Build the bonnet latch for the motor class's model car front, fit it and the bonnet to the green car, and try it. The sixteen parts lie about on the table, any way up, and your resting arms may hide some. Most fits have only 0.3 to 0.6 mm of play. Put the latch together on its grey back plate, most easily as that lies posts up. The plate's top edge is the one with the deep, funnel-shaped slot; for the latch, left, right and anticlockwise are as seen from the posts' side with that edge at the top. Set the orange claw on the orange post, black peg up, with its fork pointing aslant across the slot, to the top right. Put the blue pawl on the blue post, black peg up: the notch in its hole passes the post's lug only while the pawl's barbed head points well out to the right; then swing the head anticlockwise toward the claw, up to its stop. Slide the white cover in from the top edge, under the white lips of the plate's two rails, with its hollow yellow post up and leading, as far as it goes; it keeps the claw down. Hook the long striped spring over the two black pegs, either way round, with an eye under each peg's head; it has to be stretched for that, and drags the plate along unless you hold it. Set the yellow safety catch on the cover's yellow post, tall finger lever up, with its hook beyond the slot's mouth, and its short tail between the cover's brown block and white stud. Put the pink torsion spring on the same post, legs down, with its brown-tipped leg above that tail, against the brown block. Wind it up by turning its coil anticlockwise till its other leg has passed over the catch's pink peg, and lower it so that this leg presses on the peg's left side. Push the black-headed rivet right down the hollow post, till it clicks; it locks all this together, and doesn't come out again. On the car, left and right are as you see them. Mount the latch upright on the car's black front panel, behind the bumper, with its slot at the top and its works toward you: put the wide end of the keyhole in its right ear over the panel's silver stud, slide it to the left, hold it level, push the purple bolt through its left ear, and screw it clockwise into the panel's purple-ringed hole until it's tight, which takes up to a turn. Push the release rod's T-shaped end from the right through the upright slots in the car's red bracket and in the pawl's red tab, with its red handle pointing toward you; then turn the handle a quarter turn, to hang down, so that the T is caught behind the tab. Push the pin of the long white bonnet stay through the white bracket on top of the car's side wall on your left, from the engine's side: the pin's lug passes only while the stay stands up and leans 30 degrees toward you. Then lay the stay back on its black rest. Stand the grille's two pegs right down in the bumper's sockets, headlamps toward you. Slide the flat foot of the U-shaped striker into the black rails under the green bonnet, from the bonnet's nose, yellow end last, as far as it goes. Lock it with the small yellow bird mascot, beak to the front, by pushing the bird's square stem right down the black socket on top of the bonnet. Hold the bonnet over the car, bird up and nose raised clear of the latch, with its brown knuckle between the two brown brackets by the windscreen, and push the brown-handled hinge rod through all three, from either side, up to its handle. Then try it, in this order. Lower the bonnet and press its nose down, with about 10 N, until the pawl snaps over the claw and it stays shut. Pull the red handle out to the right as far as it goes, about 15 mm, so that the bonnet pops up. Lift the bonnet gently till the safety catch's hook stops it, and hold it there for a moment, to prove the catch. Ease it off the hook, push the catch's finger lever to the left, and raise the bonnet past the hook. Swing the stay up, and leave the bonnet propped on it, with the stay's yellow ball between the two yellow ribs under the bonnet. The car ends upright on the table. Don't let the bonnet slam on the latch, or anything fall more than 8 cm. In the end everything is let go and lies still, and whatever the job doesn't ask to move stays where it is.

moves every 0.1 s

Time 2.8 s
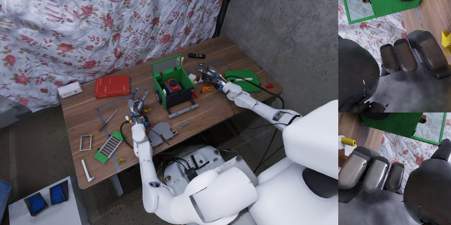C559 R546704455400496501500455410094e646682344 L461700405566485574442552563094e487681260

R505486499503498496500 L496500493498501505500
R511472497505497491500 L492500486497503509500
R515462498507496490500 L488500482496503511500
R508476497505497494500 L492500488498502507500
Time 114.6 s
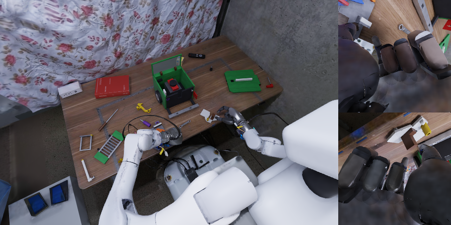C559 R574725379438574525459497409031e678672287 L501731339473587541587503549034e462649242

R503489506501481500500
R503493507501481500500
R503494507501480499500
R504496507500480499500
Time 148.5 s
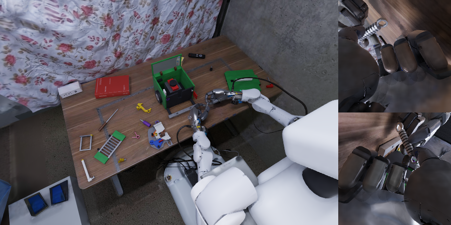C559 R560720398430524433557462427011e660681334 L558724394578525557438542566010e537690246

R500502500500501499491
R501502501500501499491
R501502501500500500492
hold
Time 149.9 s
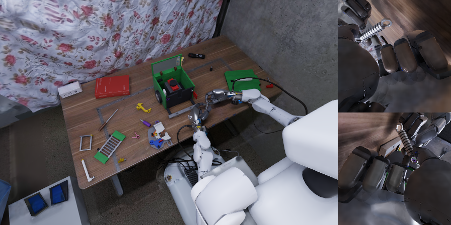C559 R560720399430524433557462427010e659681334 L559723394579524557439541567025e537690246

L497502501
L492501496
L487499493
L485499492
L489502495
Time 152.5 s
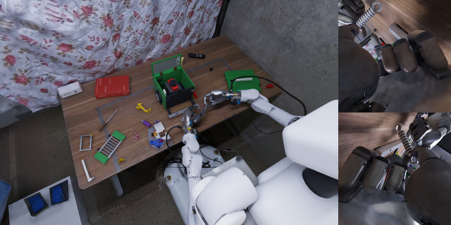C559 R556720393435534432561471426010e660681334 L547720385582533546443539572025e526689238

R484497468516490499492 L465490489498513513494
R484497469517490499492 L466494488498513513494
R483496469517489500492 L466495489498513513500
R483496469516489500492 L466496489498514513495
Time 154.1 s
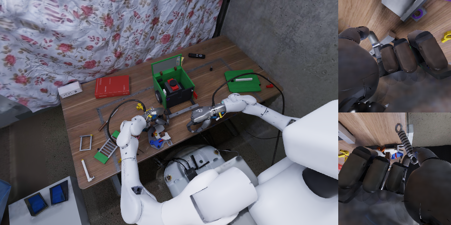C559 R530717346471591471594520471010e656684332 L496723364546586476492531595000e471667255

R482493468517489500492 L468510488496514513500
R482494469517490500492 L469512489497514513500
R482493467516490500492 L470515489497514512500
R488494478509493500492 L482510493498508507500
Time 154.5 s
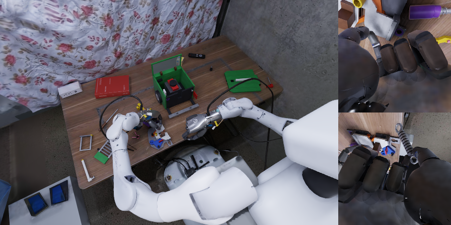C559 R524716335475596488597524489010e652685332 L485728359526590466504534594000e467662263

R488494478509493500492 L494503499499502502500
R486497476514491499492
R481492468516489500492
R480492470517489500492 L502501499
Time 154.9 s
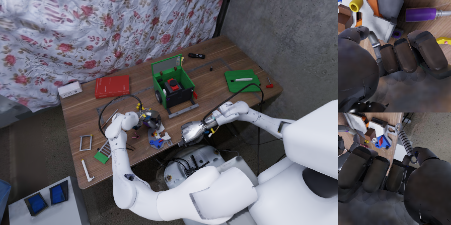C559 R519716328478597503597522502010e646687333 L484728359525591465504535594000e467662264

R474488485515489500492 L502501499
R468485500514490500492
R473488510512493501492
R473495510511493500492
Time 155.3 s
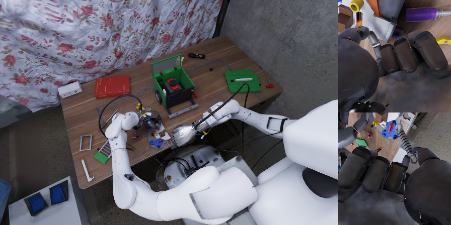C559 R509712325476595519596520519010e632687340 L484728359525590465504535594000e467662264

R470501513513492499492
R474499511511493499492
R473502511511493500492
R470507513513493500492
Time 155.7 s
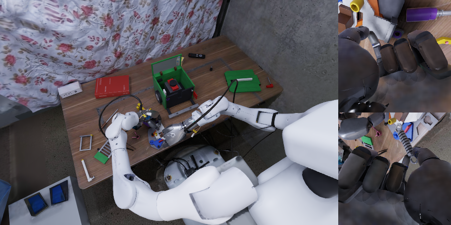C559 R496713331474591533594515532010e618682347 L484728359525590465505535594000e467662264

R474506511511494499492
R476509509510493499492
R476513510510493499492
R479514509509494499492
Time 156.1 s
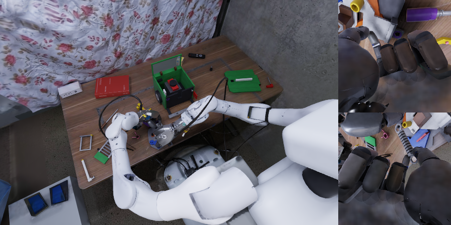C559 R486718336472585544591508542010e608677352 L484728359525590465505535594000e467662264

R483511506508496499492
R490511503505497499492
R494511500502498500492
R496511501502499500492
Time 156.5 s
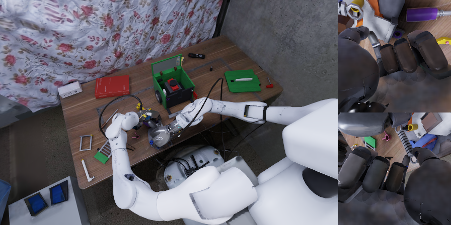C559 R482722338471583548589505545010e604675353 L484728359525590465505535594000e467662264

R497509500
R497506500501499500492
R497506500
R497506500501499500492
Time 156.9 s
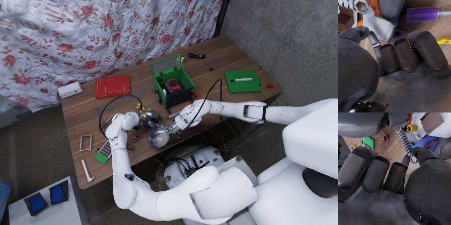C559 R481725338470582549589504546010e603675353 L484728359525590465505535594000e467662264

R497507500
R498504500
hold
hold
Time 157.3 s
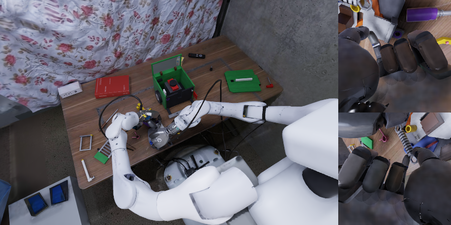C559 R481727338470582549588504547010e603674353 L484728359525590465505535594000e467662264

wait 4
L500506499
L500510498501500499500
L499511497
L499510497501500499500
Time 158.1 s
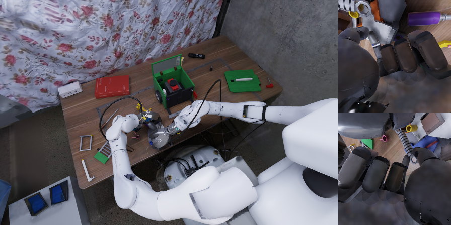C559 R481727338470582549588504547010e603674353 L484732358525591466505534594000e467663264

L499508498
L499505499
L499505500
L500506501
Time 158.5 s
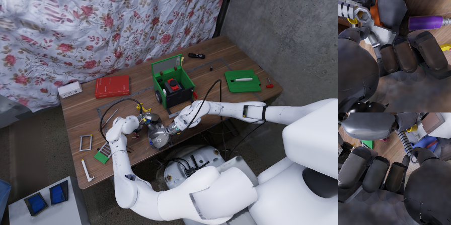C559 R481727338470582549588504547010e603674353 L484734357526591467506533594000e468663264

L500507500
L499506499
L499506498
L499506498
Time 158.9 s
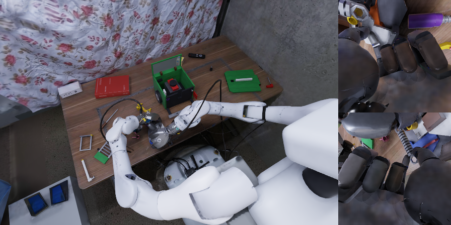C559 R481727338470582549588504547010e603674353 L484734358526591468506532595000e468663265

L499506497
L499506497
L499506497
L499506497
L499506497
L499506497
L499506497
L499506497
L499506497
L499506497
R499500501500500498492 L499506497
R497499503500500496492 L499506497
R498499503 L499506497
R499500503 L499506497
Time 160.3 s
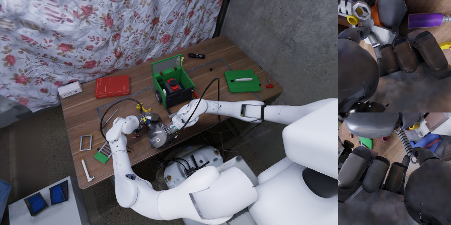C559 R480726338473583549588502547010e600673353 L484734358526591468506532595000e468663265

R501501502 L499506497
L499506497
L499506497
L499506497
L499506497
L499506497
L499506497
L499506497
L499506497
L499506497
L499506497
R500503500 L498506497
R500506500499499501492 L499506497
R500506499 L499506497
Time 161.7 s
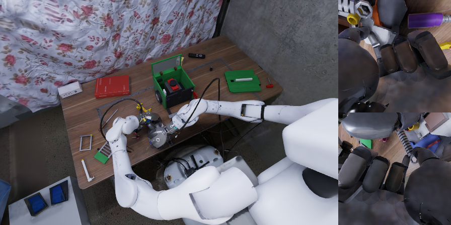C559 R480727339472583549588502547010e600673354 L484734358526591468506532595000e468663265

R501505501 L499506497
R500503499 L499506497
R500503498 L499506497
R501503498 L499506497
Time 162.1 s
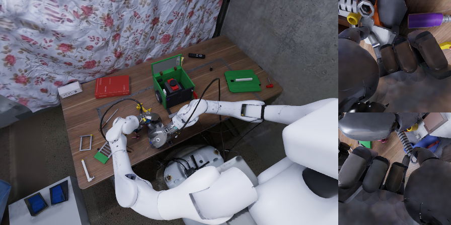C559 R480728339472583549588502547010e600673354 L484734358526591468506532595000e468663265

R502503498 L499506497
R501504499 L499506497
R500503499 L499506497
R500504499 L499506497
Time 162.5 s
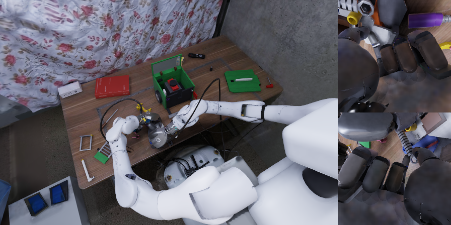C559 R480729339472583549588502547010e601673354 L484734358526591468506532595000e468663265

R500505499 L499506497
R500504499 L499506497
R500503499 L499506497
R500502499 L499506497
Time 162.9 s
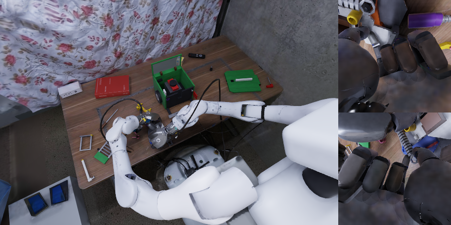C559 R480730339472583549588502547010e601673353 L484734358526591468506532595000e468663265

L499506497
L499506497
L499506497
L499506497
L499506497
L499506497
L499506497
L499506497
L499506497
L498506497
R501502498 L499506497
R501504497 L499506497
R503504495502501501492 L499506497
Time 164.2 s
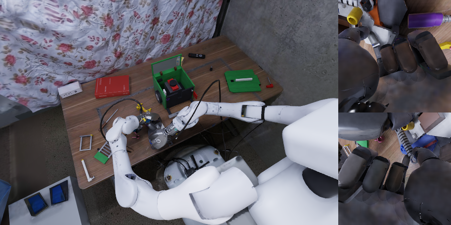C559 R480731338472582549588502547010e601674353 L484734358526591468506532595000e468663265

R503502494503501502492 L499506497
R503501493 L498506497
R503501493501500501492 L498506497
R504501492502500501492 L499506497
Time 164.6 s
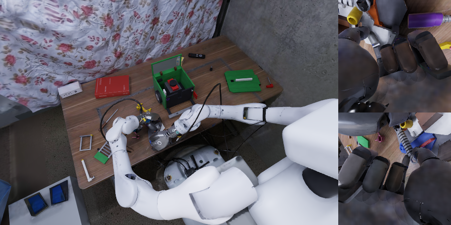C559 R481732337471580552589503546010e603676352 L484734358526591468506532595000e468663265

R504502492 L499506497
R502502495 L499506497
R501501497 L498506497
R501501497 L498506497
R501501497 L499506497
R501501497 L499506497
R501501497 L498506497
R501501497 L498506497
R501501498 L499506497
L499506497
L498506497
L498506497
L499506497
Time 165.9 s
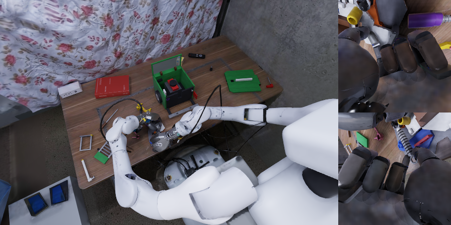C559 R482732336470580553589503546010e605677351 L484734358526591468506532595000e468663265

L499506497
R500502499504501502492 L498506497
R500504499508502503492 L498506497
R501504498507502503492 L499506497
R501503499504501502492 L499506497
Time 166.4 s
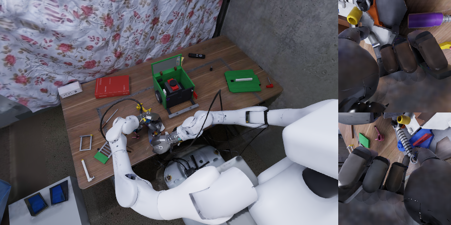C559 R482733335469574560589502545010e606679349 L484734358526591468506532595000e468663265

R500502500503500502492 L498506497
R500502501503500502492 L498506497
R500502501503500502492 L498506497
R500502501503500502492 L498506497
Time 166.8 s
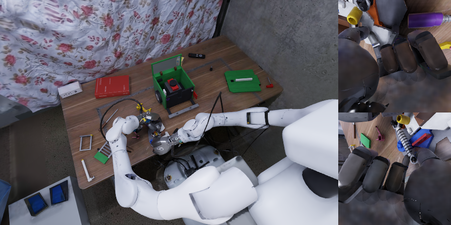C559 R482734335467570563589502545010e608679348 L484734358526591468506532595000e468663265

R500502501503500502492 L498506497
R501502500504500501492 L498506497
L498506497
L498506496
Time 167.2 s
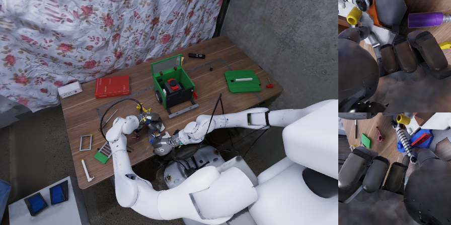C559 R482735335466568565589501545010e609680348 L484734358526591468506532595000e468663265

L498506496
L498506496
L498506496
L498506496
L498506496
L498506496
L498506496
L498506496
L498506496
L498506496
L498506496
R499501501 L498506496
R498503502 L498506496
R499503502 L498506496
L498506496
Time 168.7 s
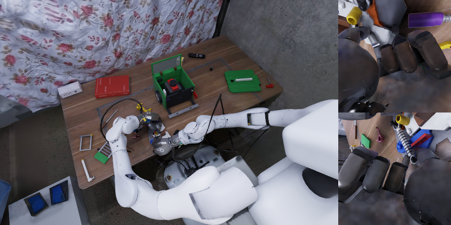C559 R482736336466567565589501545010e609680348 L484734358526591468506532595000e468663265

L498506496
L498506496
L498506496
L498506496
L498506496
L498506496
L498506496
L498506496
L498506496
L498506496
L498506496
R500500500500500500514 L497491497
R500500500500500500514 L497476497499499501500
R500500500500500500509 L489471510501495506514
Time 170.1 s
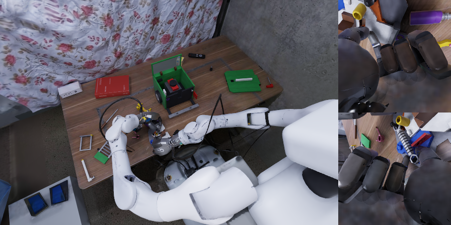C559 R482736335466568565589501545018e608680348 L484729358525591467504533594001e467662263

L482474521501491511508
L487483515501494509500
R500491501 L486488517501493510500
R500484501 L479492523500490513500
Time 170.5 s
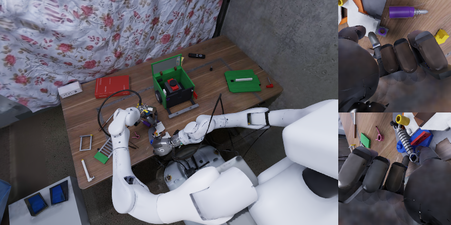C559 R482735335466568565589501546019e608680348 L477724365514594469488533594007e466661262

R498478502 L479489529501489515510
R497476503 L480490530501489515510
R497483502 L482493530501489514510
R497491503 L482495530501489514507
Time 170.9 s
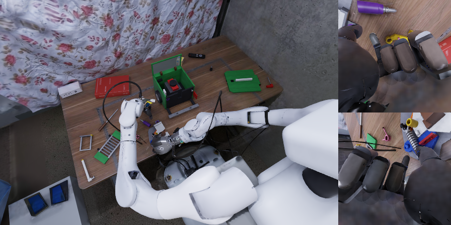C559 R482729335466568565589501546019e608679349 L469722375500595470469528591016e467662266

R499497503 L482496530501490514509
R499497503 L482497530501490515507
R499497502 L482499530501489515506
R499497503 L482501529501489514500
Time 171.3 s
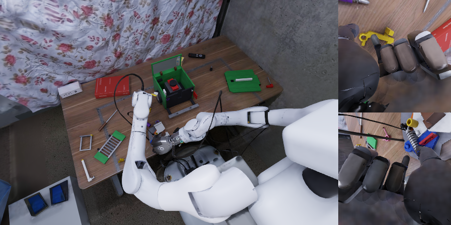C559 R482728335466568565589501546019e608679349 L460722388482594470447517583026e471665276

R499497503 L483503527500490513500
R499498503 L485504524500492511500
R499498503 L489504519500494509500
R499498503 L490504515500494507500
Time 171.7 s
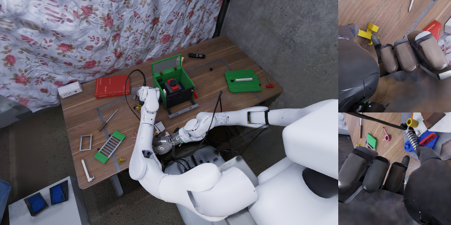C559 R482728335466568565589501546019e608679349 L454724396471590467436508577026e476666286

R499498503 L492505512500495505500
R499498503 L493504509500496504500
R499498502 L494503508500497504500
R499498502 L495502508501498503500
